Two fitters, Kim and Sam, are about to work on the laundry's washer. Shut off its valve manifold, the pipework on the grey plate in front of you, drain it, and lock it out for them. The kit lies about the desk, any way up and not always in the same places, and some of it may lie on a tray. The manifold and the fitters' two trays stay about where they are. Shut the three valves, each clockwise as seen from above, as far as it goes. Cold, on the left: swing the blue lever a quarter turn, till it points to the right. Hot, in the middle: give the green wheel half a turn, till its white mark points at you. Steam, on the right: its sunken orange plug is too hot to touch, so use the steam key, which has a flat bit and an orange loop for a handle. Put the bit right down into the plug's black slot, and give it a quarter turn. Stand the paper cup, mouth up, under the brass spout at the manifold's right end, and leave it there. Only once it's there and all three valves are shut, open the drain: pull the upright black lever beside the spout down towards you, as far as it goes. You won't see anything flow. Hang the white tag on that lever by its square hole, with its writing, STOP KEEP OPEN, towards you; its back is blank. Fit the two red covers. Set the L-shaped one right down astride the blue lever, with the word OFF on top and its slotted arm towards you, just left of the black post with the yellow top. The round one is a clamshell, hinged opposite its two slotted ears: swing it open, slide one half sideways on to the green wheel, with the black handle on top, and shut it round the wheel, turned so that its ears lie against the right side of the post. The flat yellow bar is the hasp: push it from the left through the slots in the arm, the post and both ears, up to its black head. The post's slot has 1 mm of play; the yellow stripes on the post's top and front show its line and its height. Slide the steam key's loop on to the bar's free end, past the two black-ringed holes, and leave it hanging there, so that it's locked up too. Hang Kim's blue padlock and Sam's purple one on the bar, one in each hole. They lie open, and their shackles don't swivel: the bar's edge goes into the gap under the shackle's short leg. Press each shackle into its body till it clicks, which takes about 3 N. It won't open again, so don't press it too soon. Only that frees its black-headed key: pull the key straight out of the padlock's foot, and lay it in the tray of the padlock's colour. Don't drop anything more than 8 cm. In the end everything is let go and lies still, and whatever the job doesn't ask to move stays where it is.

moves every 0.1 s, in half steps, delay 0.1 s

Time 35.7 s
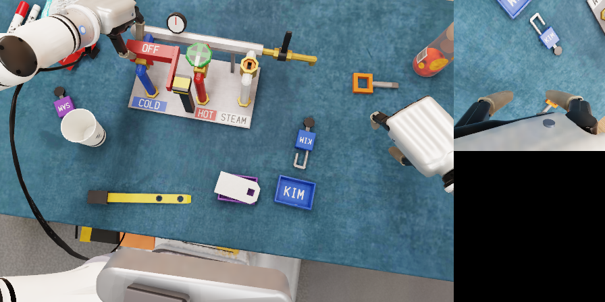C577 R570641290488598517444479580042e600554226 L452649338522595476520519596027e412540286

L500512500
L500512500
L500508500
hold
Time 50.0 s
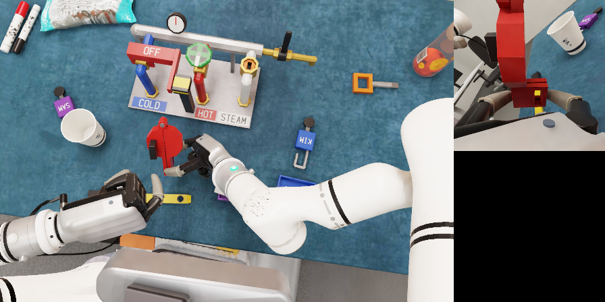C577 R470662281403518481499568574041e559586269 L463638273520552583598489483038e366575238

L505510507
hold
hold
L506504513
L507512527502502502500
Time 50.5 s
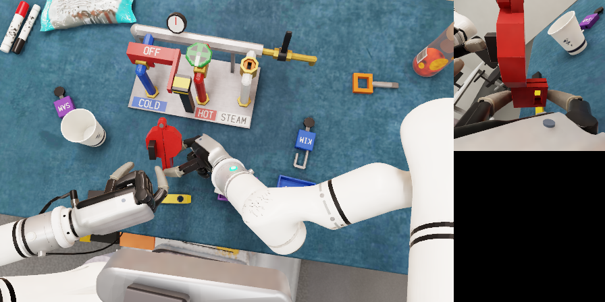C577 R470662281403518481498568574041e559586269 L463641275517546587599493484038e367581235

L506516534
L508516533
L507512527
L505510522
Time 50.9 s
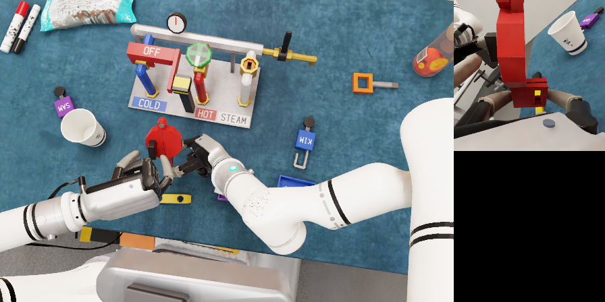C577 R470662281403518481498568574041e559586269 L464644281517546587598495483038e369583239

L504508518
L504506516
L501504510
L500502504
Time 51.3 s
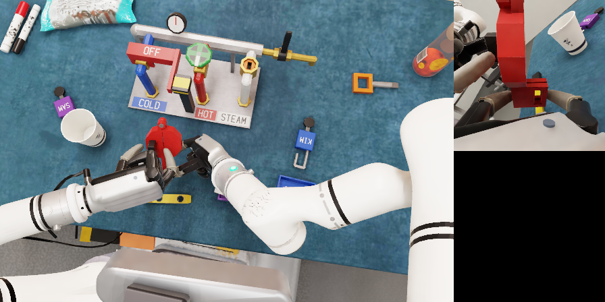C577 R470662281403518481498568574041e559586269 L465646284517546587598495483038e369585242

hold
hold
hold
L500500502500500502465
L500500502500500502465
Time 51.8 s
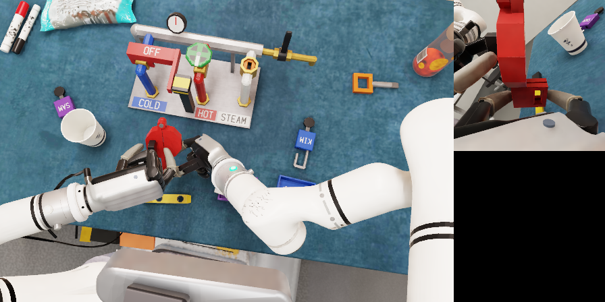C577 R470662281403518481498568574041e559586269 L465646285517546587598495483025e370585242

L498500500500500500493
L498500500500500500493
L500500500500500500493
hold
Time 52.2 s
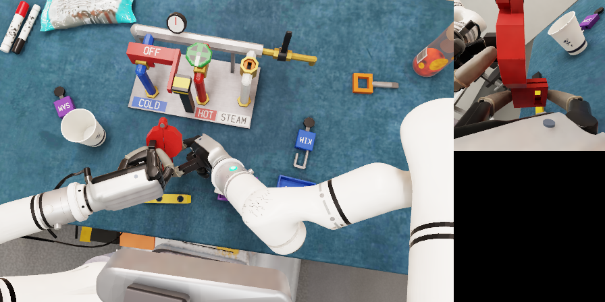C577 R470662281403518481498568574041e559586269 L465646285517546587598495483011e370585242

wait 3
R502500500500500500526
R502500500500500500526
R500500500500500500518
R502502502500500498507
hold
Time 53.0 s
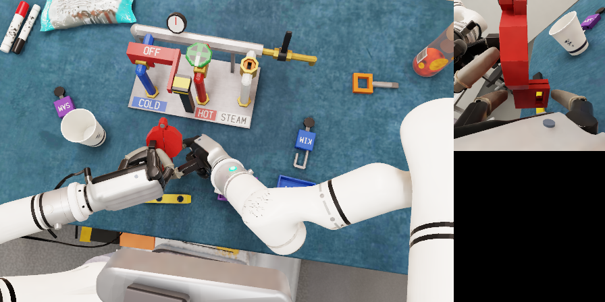C577 R470662281403518481498568573057e559586269 L465646285517546587599495483011e370585242

hold
hold
R517498506
R533494508
R549492508
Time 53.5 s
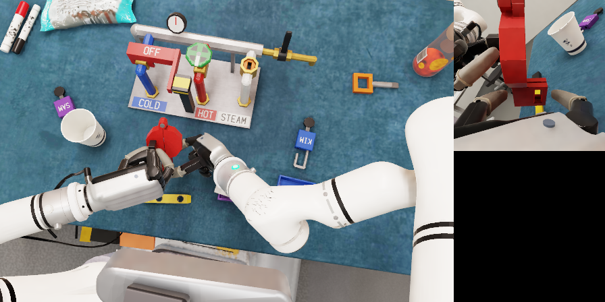C577 R472661282404518481498568574057e561584268 L465646285517546587598495483011e370585242

R555490506
R535496504
R508500499
R498498496
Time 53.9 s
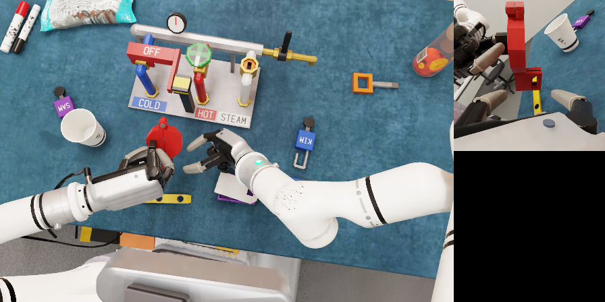C577 R480660284404519481499567574057e569580266 L465646285517546587598495483011e370585242

hold
hold
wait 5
R519506526517508508482 L502500498515504510493
R539512554534516516482 L503500494529506521493
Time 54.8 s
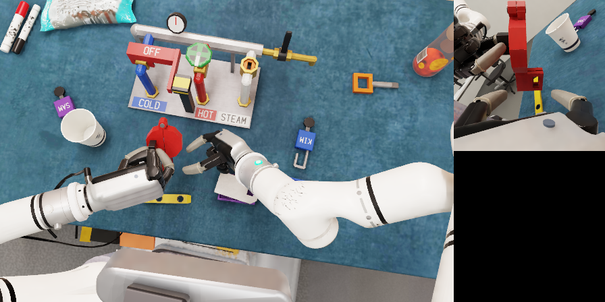C577 R480660284403517482498566575056e570582264 L465646285517544588598497483011e369585241

R533514561542520515491 L503502492529506527493
R513506557542516515500 L503502492529506525493
R498496538535504520500 L501504494529506523493
R497494527529494523500 L501504494525506523493
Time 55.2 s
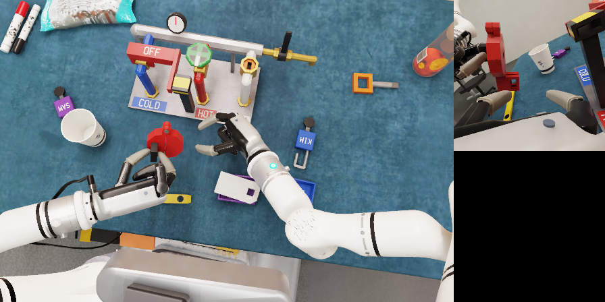C577 R486661296400507498501543590045e576598250 L466645283515525596596519480011e369585236

R493488511525482525500 L504500496522504520493
R494484497521474524500 L502502496520504516493
R496472464515464522500 L500504498509502509493
R494460432511454521500
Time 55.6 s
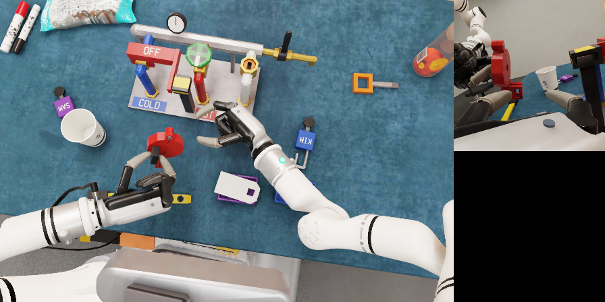C577 R485656298402485486482529594045e576602244 L466646282516512598592534481011e369586232

R497476454509470509500
R500496486506490499500
hold
hold
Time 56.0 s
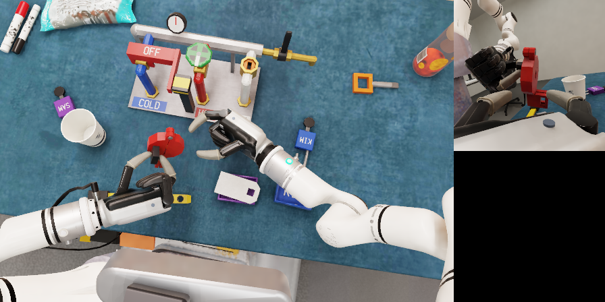C577 R484652291407479469465524591045e576599248 L466646282516512598592534481011e369586231

hold
R481496492502502500500
R464492486
R458488485496502500500
R465492490
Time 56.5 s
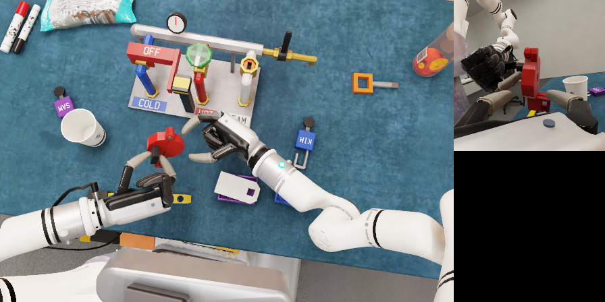C577 R480652289407481469466522591045e576601247 L466646282516512598592535481011e369586231

R473492493
R479494494
R490496497
R494498499
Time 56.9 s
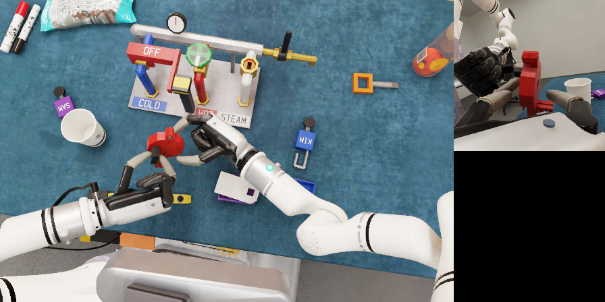C577 R475650287407481470466523591045e575602246 L466646282516512598592535481011e369586231

hold
hold
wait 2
R500500500500500500467
R500500500500500500467
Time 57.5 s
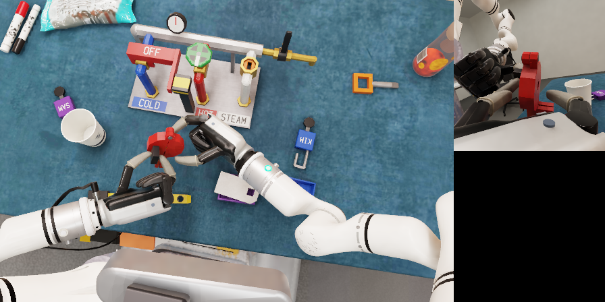C577 R475650287407481470466524591033e575602246 L466646282516512598592535481011e369586231

R500500500500500500492
hold
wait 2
R504500502503498490506
R510498501503494477500
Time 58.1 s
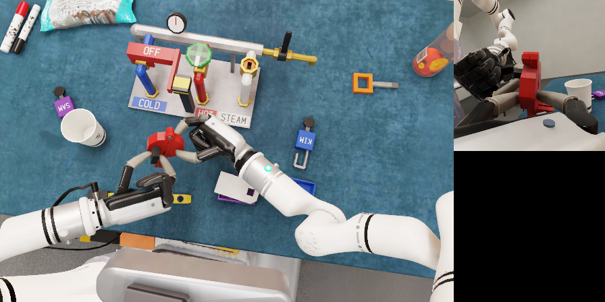C577 R475650287406482470466524591017e576601246 L466646282516512598592535481011e369586231

R514496502503492473500
R512496503501492474500
R512496503501492474500
R510496503501494476500
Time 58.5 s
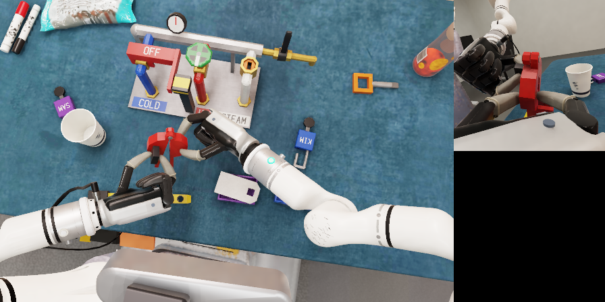C577 R477650288407502464466527590017e580594249 L466646282516512598592535481011e369586231

R510496503501494478500
R510496503501494478500
R512494503503494473500
R512494503502492470500
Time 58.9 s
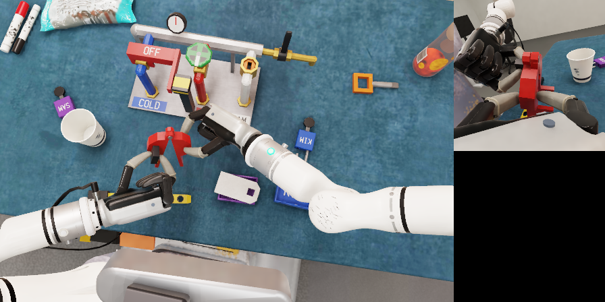C577 R479649288411520460467531589017e579583257 L466646282516512598592534481011e369586231

R513494505502492470500
R512492503502492470500
R512490503504492467500
R513490505504492465500
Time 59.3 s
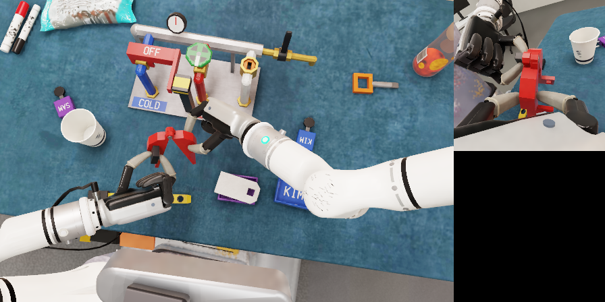C577 R481648289420541455469536588017e571566268 L466646282516512598592534481011e369586231

R511490505504492465500
R511488505504490465500
R511488505504490465500
R510488503504492465500
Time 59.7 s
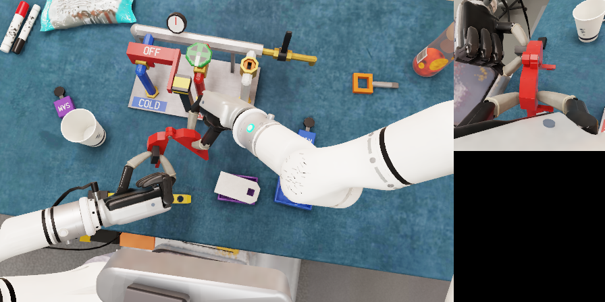C577 R483646290437561452472540587017e555547273 L466646282516512598592534481011e369586231

R508488503504492465500
R508488503504492467500
R506486503504492467500
R506486503504492467500
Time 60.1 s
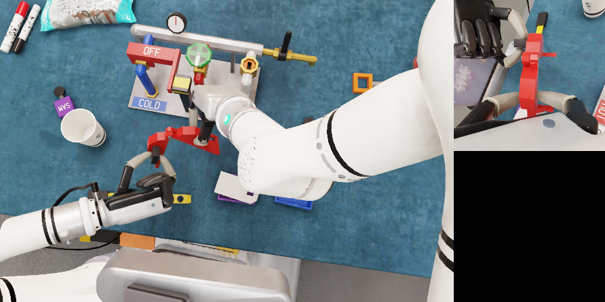C577 R485643291457576451477543587017e537532270 L466646282516512598592535481011e369586231

R504492502502496482500
hold
hold
hold
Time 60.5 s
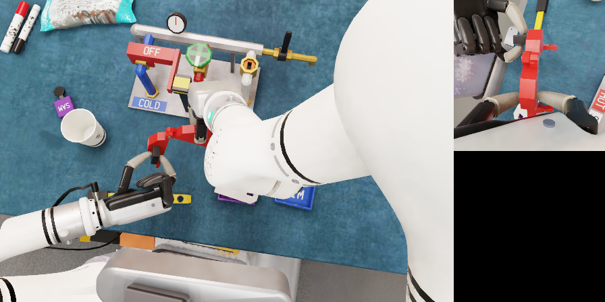C577 R485642291467581451479544587017e527526265 L466646282516512598592535481011e369586231

R502500500500500500527
R502500500500500500527
R502500502500500500514
R500500504500500500505
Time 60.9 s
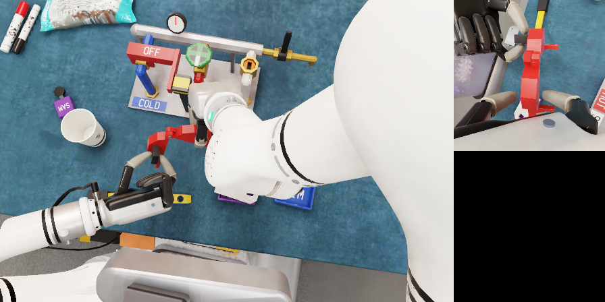C577 R485642291468581450479545587033e527526265 L466646282516512598592534481011e369586231

hold
hold
hold
R505486509
R510472517
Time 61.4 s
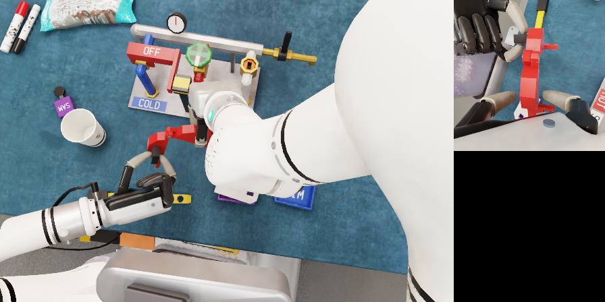C577 R486641291468581450479545587034e527525265 L466646282516512598592535481011e369586231

R515458526
R517454528
R510470519
R500490504
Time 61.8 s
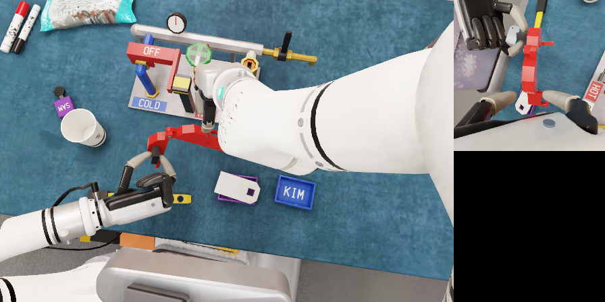C577 R489634296468581451479545587034e530519261 L466646282516512598592534481011e369586231

R498500496
hold
hold
R531500521513492492527
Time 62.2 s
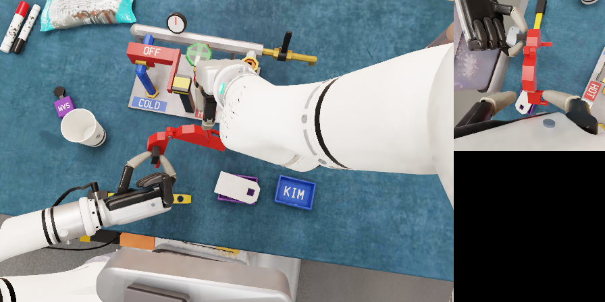C577 R489633297467581451479545587034e531519260 L466646282516512598592534481011e369586232

R561500543524484485527
R577504555532480482514 L516480518478502486493
R579510555536480480505 L531462539457504475493
R579518553540482481500 L535444554454504469493
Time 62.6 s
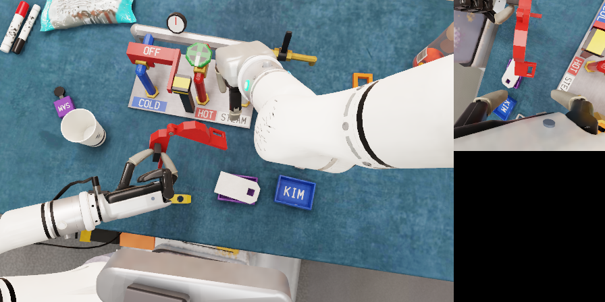C577 R501634305482591464473531591057e538522264 L468644285517524596594526477011e369584238

R577524553542484481500 L529448557452500469493
R578520551542492481500 L522450564452492469493
R577514553544500483500 L516452569452484471493
R581510553548506484500 L511458573453478475493
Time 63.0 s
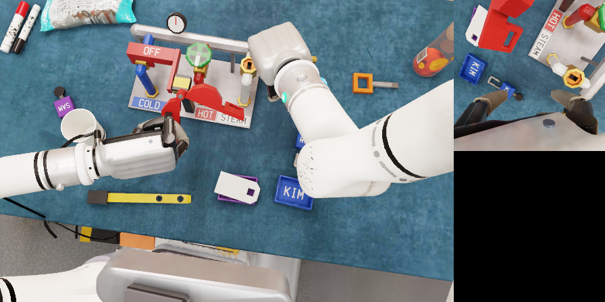C577 R518638317498600492468506595057e545535271 L474634297523553581597494477011e372574257

R581506553550510484500 L507464576453474475493
R557502538537508490500 L503480576451470480493
R531502521522504495500 L500490572452466485493
R511500509510502497500 L497504561457464491493
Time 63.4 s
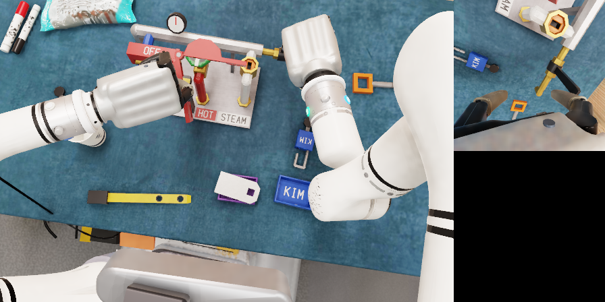C577 R532639326508597521473481594057e548553276 L475629312519576562596473503011e375570263

L496514549459466495493
L496524537461468496493
R496500500 L498524530466470498493
L504536516469478496493
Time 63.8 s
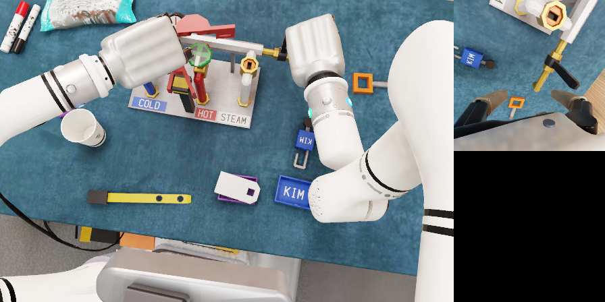C577 R534639327509597524473479594057e548556276 L473631323508589544591476532011e376572264

L501542512479484496493
L499544506490492499493
L502538500
L502524496
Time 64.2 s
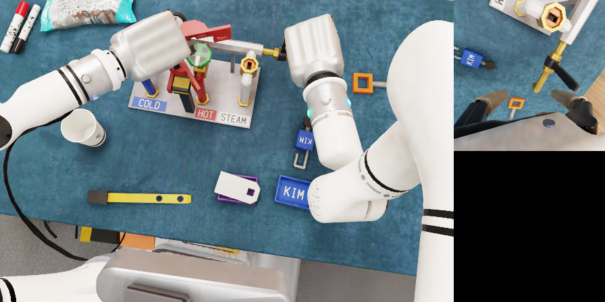C577 R533639327509597524473479594057e548556276 L473638326506594534587479544011e379574269

L502510496
hold
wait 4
L506502499
L510502501502502500493
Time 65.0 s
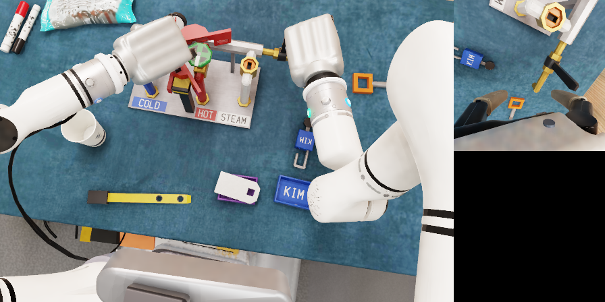C577 R533639327509597524473479594057e548556276 L474640326506594534587479544011e380576268

L513500505
L511500507
L507500505
L506502503
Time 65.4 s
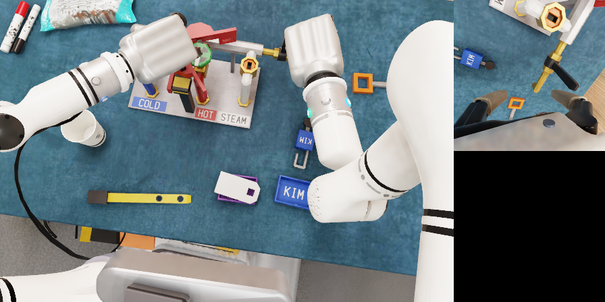C577 R533639327509597524473479594057e548556276 L476640326506594535588478543011e381577270

L511500505
L508500503
hold
hold
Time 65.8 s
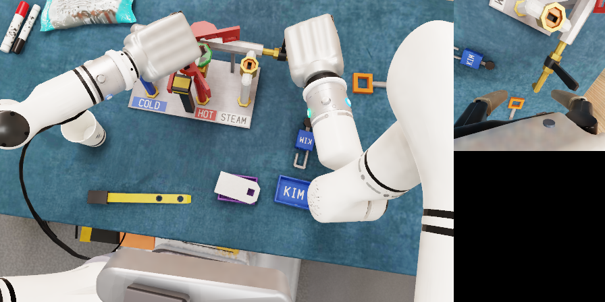C577 R533639327509597524473479594057e548556276 L478640327506594534588478543011e383577272

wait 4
L509500505
L517500510
L515500510500504500493
L509500507500510500493
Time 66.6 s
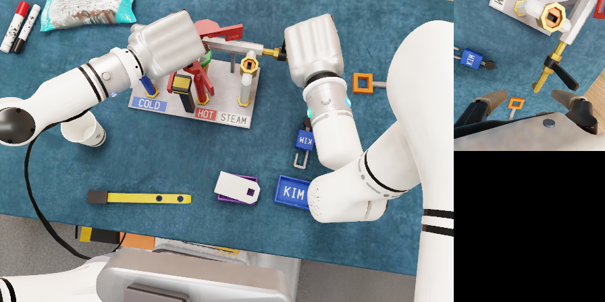C577 R533639327509597524473479594057e548556276 L480641328506594534588479542011e384577273

L505498505502512500493
L503498506502512502493
L502500504502512502493
L500498504502514502493
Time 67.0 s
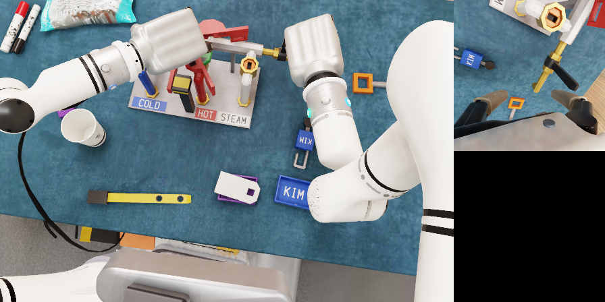C577 R533639327509597524473479594057e548556276 L481641329510594533591478536011e383579271

L498500502504514504493
L498498502509518507493
L498498502504516502493
L498498502506516501493
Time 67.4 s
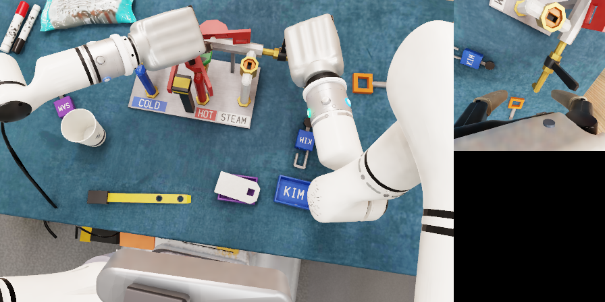C577 R533639327509597524473479594057e548556276 L481641330513594531593478528011e385574274

L498498502504514502493
L498498502502514502493
L498498504502520502493
L498498504504526502493
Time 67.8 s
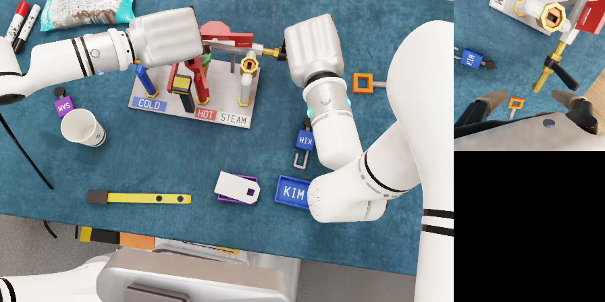C577 R533639327509597524473479594057e548556276 L480641330516594530596478518011e390567279

L498498504504528502493
L500498502502528502493
L502498502504528502493
L502498502502526500493
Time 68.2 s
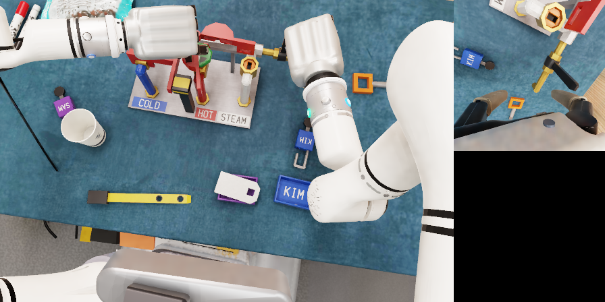C577 R533639327509597524473479594057e548556276 L480641331521594527598479500011e397564285

L502498502502524500493
L502500502502524500493
L502500500500514500493
hold
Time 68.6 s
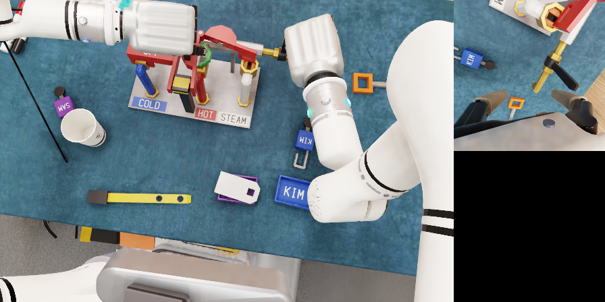C577 R533639327509597524473479594057e548556276 L480641332525594524596479484011e404568288

hold
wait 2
R471502507
R441504515
R435506514
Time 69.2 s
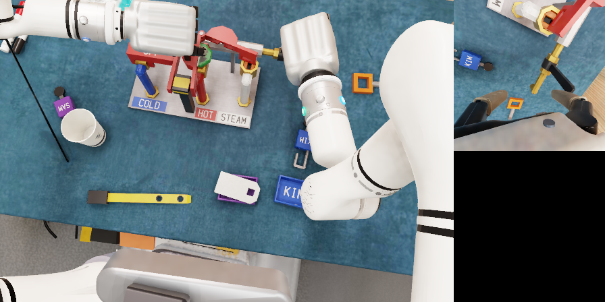C577 R529639328510597524473479594057e546556277 L480641332525594524596479483011e405568288

R441516513
R439524515
R452532502498496504500
R473534489499492506500
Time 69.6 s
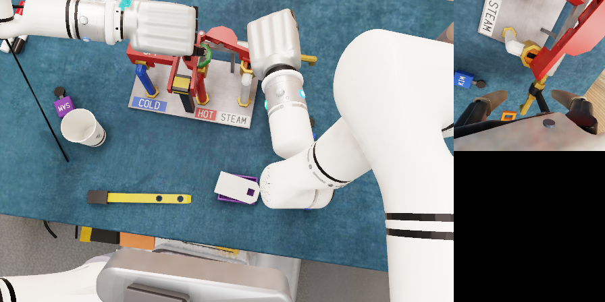C577 R517642331509597524473479594057e539560277 L480641332525594524596479483011e405568288

R486522467497484512500
R488508449498476518500
R486504445498472518500
R480504448496470519500
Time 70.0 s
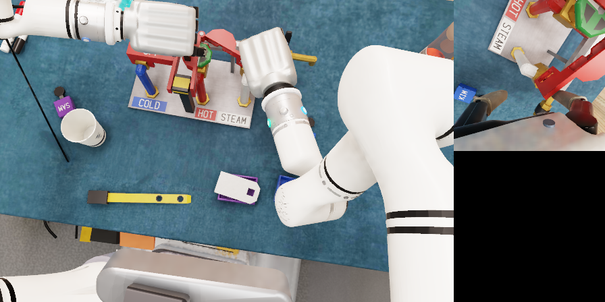C577 R512646323495597523463476590057e542565277 L480641332525594524596479483011e405568288

R473502455496470519500
R467502458494470519500
R460502466494472519500
R463504476494476515500
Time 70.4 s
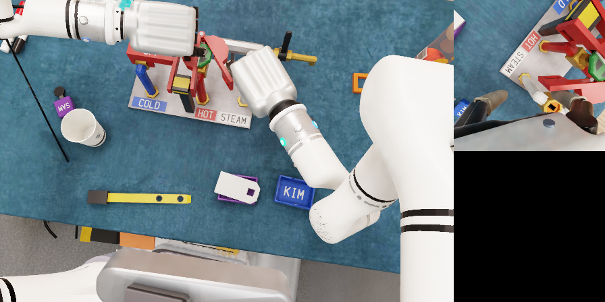C577 R505646314476596517448473581057e547567277 L480641332525594524596479483011e405568288

R472504485495482511500
R477504489497484506500
R479504492497486506500
R479504492497488506500
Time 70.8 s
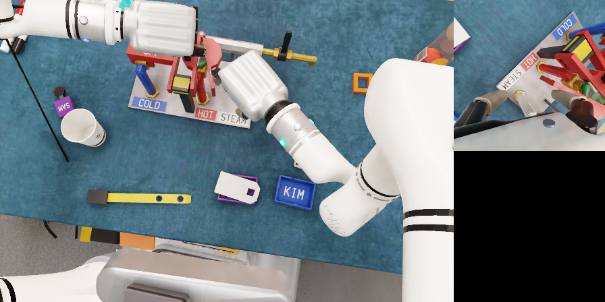C577 R499646312466593510441470575057e548567276 L480641332525594524596479483011e405568288

R483506494496490504500
R491506495496494502500
R494504497498496502500
R490504497496494502500
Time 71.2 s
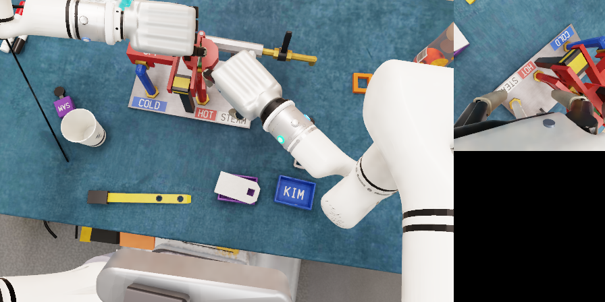C577 R496647311462592507437469572057e548568276 L480641332525594524596479483011e405568288

R487504495496492502500
R488504497498492502500
R492502497498494502500
R496502496
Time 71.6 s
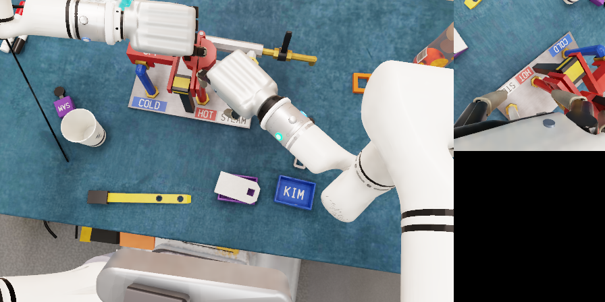C577 R493647311460591504435469569057e548568276 L480641332525594524596479483011e405568288

hold
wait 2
L500500500500500500519
L500500500500500500519
L500500500500500500511
